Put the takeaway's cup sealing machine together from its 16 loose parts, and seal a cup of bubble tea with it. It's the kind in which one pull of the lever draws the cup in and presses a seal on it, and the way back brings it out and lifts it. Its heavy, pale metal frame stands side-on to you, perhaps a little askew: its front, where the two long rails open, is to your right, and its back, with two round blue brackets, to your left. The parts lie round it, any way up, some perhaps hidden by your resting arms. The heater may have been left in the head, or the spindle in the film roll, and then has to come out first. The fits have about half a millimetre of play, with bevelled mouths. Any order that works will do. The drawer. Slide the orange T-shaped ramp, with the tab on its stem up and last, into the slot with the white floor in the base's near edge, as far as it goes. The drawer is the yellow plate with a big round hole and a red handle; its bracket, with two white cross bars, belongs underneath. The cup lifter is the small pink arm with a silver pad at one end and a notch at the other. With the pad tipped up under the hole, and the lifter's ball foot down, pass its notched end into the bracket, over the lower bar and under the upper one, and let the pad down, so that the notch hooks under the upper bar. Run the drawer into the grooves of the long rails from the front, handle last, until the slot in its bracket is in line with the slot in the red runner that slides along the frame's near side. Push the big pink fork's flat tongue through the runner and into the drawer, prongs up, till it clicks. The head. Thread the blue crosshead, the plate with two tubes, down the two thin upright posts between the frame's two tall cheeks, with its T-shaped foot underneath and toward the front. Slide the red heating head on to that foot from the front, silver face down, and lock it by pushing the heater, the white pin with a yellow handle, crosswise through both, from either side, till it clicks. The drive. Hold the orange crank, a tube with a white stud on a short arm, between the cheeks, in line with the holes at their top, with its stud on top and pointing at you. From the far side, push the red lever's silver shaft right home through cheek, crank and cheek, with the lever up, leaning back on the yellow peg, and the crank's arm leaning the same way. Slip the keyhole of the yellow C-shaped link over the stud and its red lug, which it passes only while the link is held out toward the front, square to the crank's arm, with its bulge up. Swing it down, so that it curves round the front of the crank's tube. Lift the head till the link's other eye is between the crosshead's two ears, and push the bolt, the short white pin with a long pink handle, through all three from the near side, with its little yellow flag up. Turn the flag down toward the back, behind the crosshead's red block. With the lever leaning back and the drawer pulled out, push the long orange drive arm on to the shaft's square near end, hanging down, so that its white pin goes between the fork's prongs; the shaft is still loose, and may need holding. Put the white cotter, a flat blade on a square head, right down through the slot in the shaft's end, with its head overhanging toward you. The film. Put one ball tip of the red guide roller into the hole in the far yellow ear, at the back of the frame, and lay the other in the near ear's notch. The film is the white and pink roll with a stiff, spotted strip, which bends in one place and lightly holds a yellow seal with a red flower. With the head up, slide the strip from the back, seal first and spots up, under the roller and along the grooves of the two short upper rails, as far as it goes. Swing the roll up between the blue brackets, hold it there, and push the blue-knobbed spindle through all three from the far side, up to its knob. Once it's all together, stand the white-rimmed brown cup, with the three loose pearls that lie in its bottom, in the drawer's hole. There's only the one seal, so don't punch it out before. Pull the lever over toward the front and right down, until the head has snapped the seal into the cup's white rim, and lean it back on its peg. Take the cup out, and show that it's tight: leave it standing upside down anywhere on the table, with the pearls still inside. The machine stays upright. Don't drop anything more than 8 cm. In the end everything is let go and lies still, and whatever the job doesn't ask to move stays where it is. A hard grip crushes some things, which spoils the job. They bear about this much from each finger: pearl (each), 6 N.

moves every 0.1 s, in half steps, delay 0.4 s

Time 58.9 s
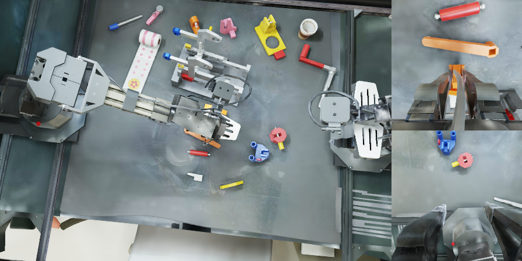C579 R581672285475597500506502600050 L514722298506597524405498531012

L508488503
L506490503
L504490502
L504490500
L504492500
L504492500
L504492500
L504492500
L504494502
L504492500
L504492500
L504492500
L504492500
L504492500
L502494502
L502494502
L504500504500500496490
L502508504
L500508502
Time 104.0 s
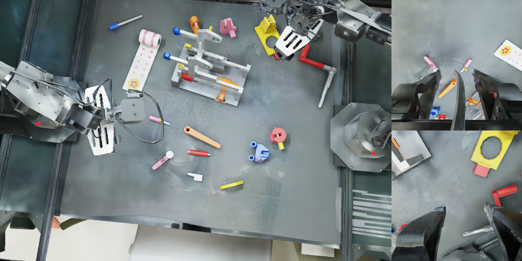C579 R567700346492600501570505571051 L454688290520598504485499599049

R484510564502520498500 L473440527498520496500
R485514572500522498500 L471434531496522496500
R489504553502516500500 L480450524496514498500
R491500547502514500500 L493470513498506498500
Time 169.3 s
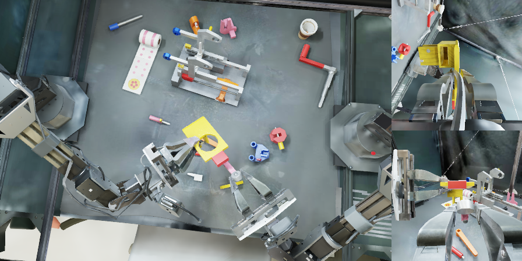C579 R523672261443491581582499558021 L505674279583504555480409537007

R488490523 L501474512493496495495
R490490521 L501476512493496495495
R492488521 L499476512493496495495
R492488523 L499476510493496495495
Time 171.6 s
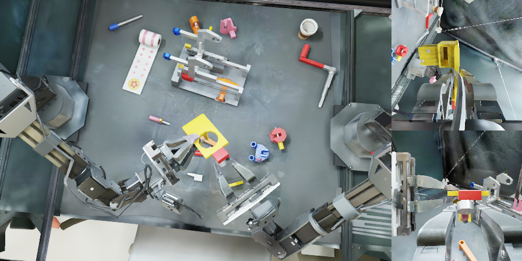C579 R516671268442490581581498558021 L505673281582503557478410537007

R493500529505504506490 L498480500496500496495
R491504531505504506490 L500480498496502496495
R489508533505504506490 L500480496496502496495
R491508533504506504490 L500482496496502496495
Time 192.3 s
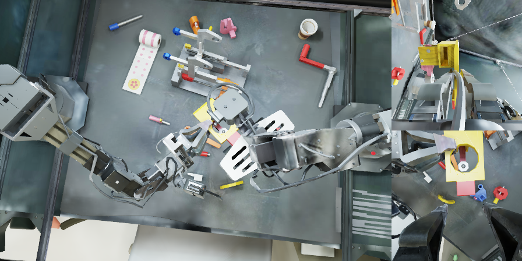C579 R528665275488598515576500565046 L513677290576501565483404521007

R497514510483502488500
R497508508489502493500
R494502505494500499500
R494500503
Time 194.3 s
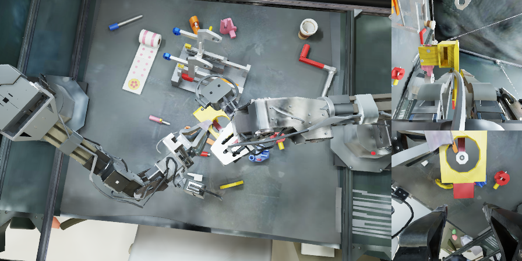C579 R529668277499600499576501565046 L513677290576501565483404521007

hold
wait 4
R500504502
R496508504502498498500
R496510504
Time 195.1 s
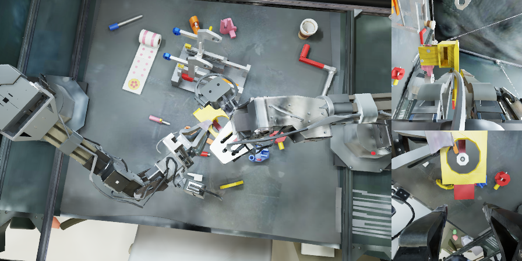C579 R528667277499600499576502565046 L513677290576501565483404521007

R495512507504498498500
R496506504
R498502502
hold
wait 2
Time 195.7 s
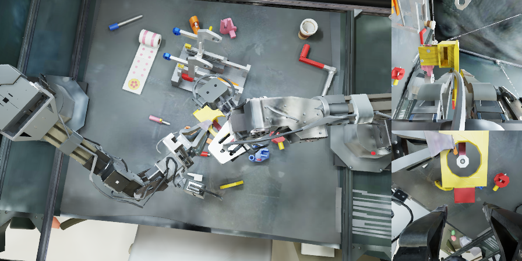C579 R528669277500600500575500566046 L513677290576501565483404521007

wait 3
R500504500
R498512500
R500512500
R504516500
R504518502
R506516501
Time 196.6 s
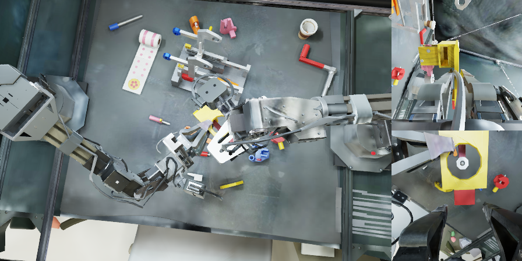C579 R527669278499600500575500566046 L513677290576501565483404521007

R506518501
R506516501
R506514501
R506514501
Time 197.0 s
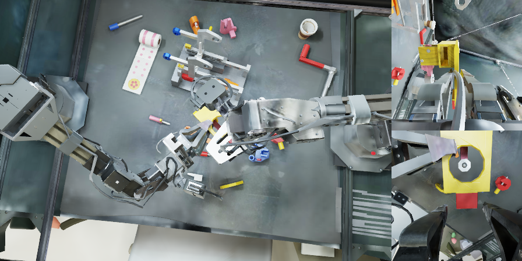C579 R527671278499600500575500566046 L513677290576501565483404521007

R506516501
R506512501
R506506501
R506502501
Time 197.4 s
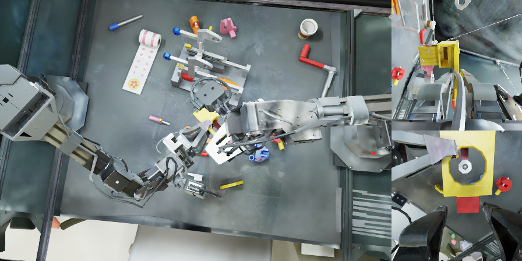C579 R527674278500600500575500566046 L513677290576501565483404521007

R508502501
R506502501
R506502501
R506502499
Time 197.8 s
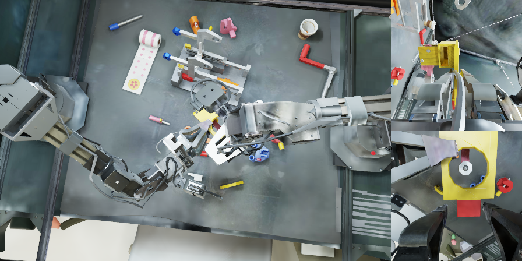C579 R526675278500600500575500566046 L513677290576501565483404521007

R506500501
R506500501
R506498501
R508502501
R506500501
R506500501
R506500499
R506500501
R506500499
R506500499
R506500503
R506500501
R506500501
R506500501
R506500499
R506500499
R506500501
R506500501
R506500499
R504498502
R504498502
R506496503
R508496501
R508496503
R506494501
R504494504
R504494504
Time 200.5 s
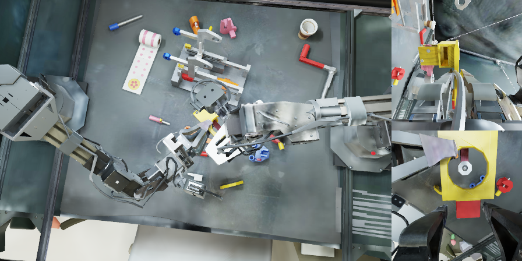C579 R527676278500600501575499566046 L513677290576501565483404521007

R504494504
R506496501
R504496504
R502498504
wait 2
R502498502500498498460
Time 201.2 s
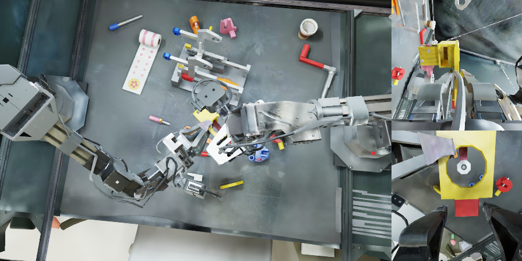C579 R527675278500600501575500566046 L513677290576501565483404521007

R502498502500498500460
R500498502500500500467
R500498502500500500471
R500498502500500500471
R500498502500500500471
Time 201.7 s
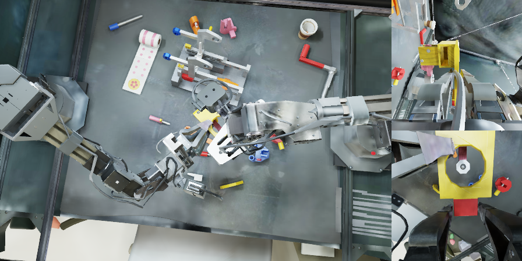C579 R528675278501600501574499567030 L513677290576501565483404521007

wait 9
L500494500
L500490500498500498495
L500490500498500498521
L500490500498500498521
L500490500498500498515
L500490500
R496500498 L500490500
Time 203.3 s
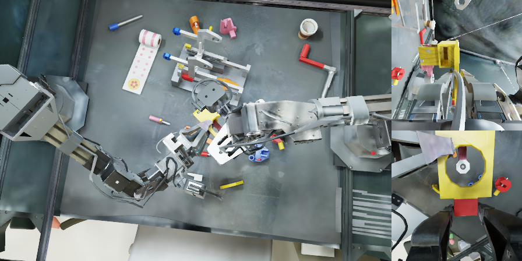C579 R528675278501600501574499567030 L513677290576501565483404521010

L500490500
R498500496 L500490500
L491490493
L482490486
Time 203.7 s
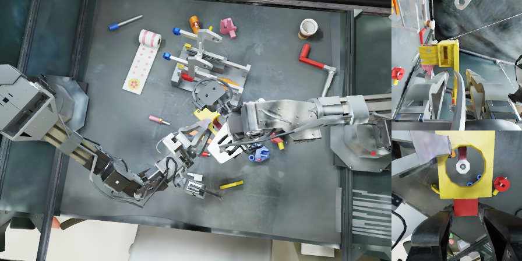C579 R528675278501600501574499567030 L513677290576501565483404521025

L484490485
L483490488
L481492490
L481494490
L485494493
L485496495
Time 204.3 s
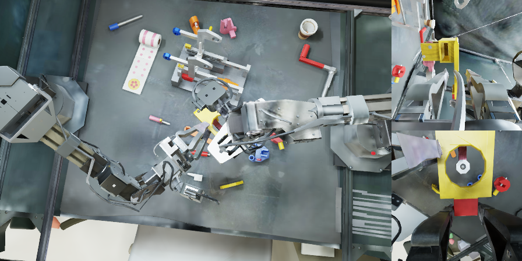C579 R528675278501600501574499567030 L511676287576500565483404521025

L485496495
L483494494
L483496494
L488496497
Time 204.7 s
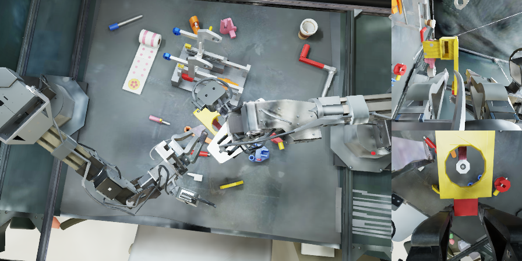C579 R528675278501600501574499567030 L509676286576500565482404521025

L492496501
L494494503
L496496504
L496494502
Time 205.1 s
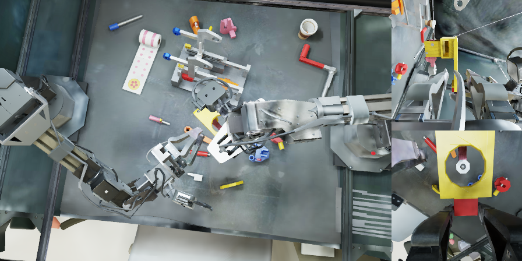C579 R528675278501600501574499567030 L507676284576500565483404521025

L496494502
L496496504
L496494502
L496496502
L496496502
L496494502
L496496502
L496494502
L496496504
L496494502
L496496500
L496496504
L496496502
L496494502
L496494502
L496496502
L496494502
L496494502
L498496502
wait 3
L477500506485498508524
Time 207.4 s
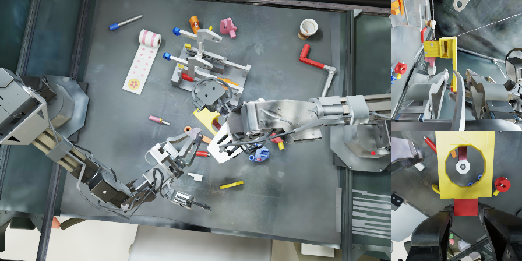C579 R528675278501600501574499567030 L506675284576501565482404522025

L455498513471496515524
R527510509500496502490 L447494513468496517513
R554522519502492504490 L451498511470496517500
R571526523503490506490 L457504510474496517500
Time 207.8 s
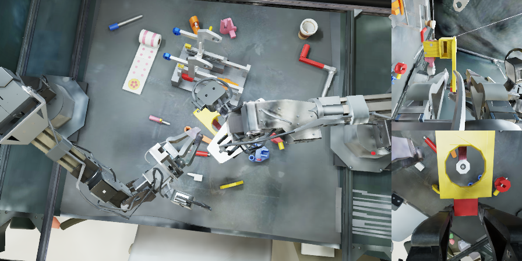C579 R528675278501600501574499567030 L505675285575503566483404524036

R573528529503490506490 L459502508473496515500
R576532533504490504490 L457502510475496515500
R576534535504490504490 L459504510475496515500
R576536535504488504490 L459504508475498515500
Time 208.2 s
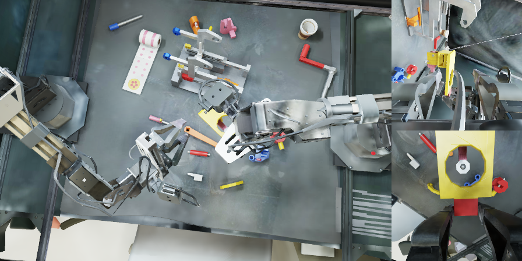C579 R534678279498600501571500570030 L496674287572523565491409542049

R574540537505488506490 L459502508474498517500
R572542539505488506490 L459504508476498517500
R568544541504488504490 L461502508475496515500
R567546544504486504490 L458504506475496515500
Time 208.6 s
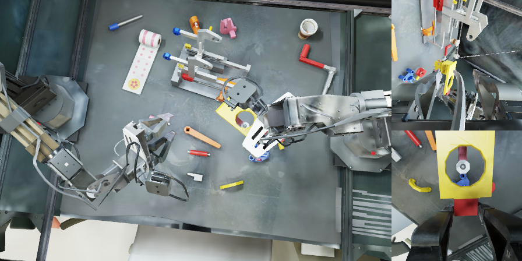C579 R547683284495600503566502575030 L488673289568539562497417555049

R566548542504486504490 L458504506476496517500
R563552544504486504490 L459506508476496517500
R561554546504484504490 L461506510476496517500
R559556548506486503490 L463504512475496515500
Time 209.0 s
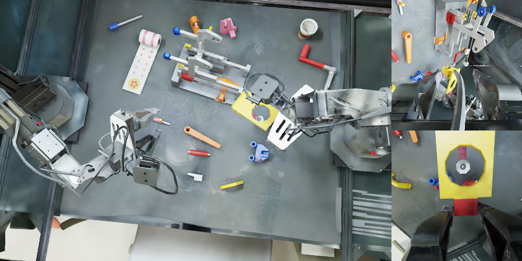C579 R558689291489599504558503581030 L480672291563554556502427568049

R551558551505486506490 L461504514476494517500
R546562554504484504490 L461504512476494517500
R542564554504484504490 L463506510476494517500
R532564555505484506490 L463506512476494517500
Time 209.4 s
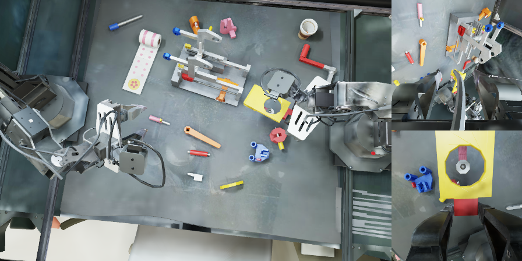C579 R568696299484598506549502587030 L472672292557568547507440579049

R524566558503482506490 L461506510476496517500
R518566557503484506490 L463506510478496516500
R514550535500492502490 L455504511472494519500
R511532511 L449506511468494523500
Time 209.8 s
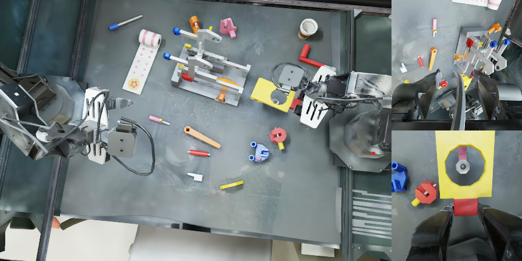C579 R574705309477597509537500593030 L464671294549580536509454589049

R510520497496502496490 L467506509480494516500
R509518493495502494490 L471506507480494516500
R508518495495502494490 L468508503480496516500
R508518495495500494490 L469506507480496516500
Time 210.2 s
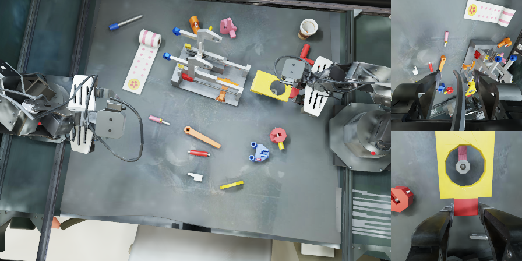C579 R575711317472596510530499595030 L455670296540589521511472595049

R507516493495502494490 L482506502485498512500
R508514495496502496490 L488508501489498511500
R510514495495502494490 L490508501489498511500
R508514495495502494490 L488508501489496511500
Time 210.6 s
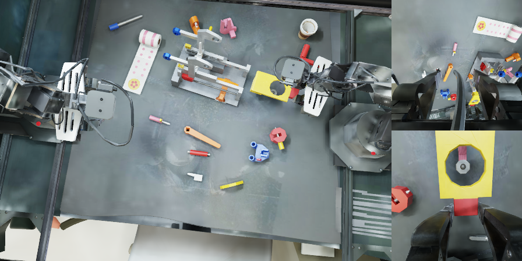C579 R575711317473596510530499595030 L449669298533594510510486599049

R508514495 L490508501491496511500
R508514497 L492508501493498511500
R508514497 L494508501493500511500
R508514495 L496508500491498509500
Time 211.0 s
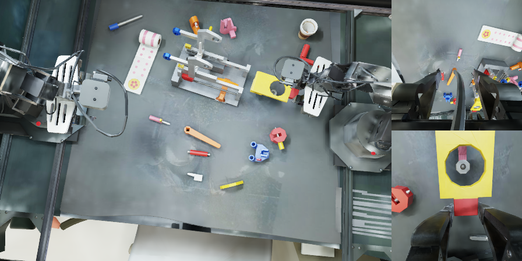C579 R575711317473596510530499595030 L445669299529596503509495599049

R508514497 L498510500493498509500
R506514497 L502510498497498506500
R506514497 L506510497499500506500
R506512497 L510508495
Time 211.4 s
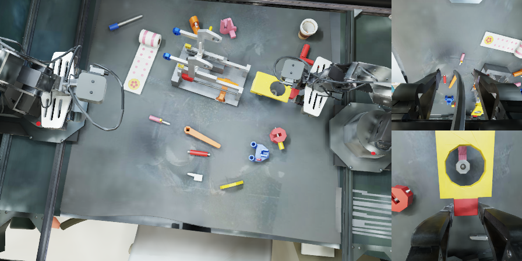C579 R575711317473596509530499595030 L442668299526597498509500600049

R506512497 L510510497
R506512497 L510510499
R506512497 L510510497
R506512495 L510510499
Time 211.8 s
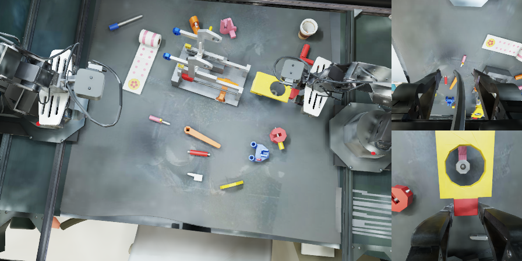C579 R575712317473596509530499595030 L441668299525597496508502600049

R508514497 L510510499
R506512497 L510510497
R506512497 L512508497
R508514497 L510510497
R508514497 L510510497
R506512495 L510510497
R506512497 L512508497
R508514495 L512508497
R508514495 L510506499
R506512497 L508506499
R508514497 L510506497
R506512495 L510506499
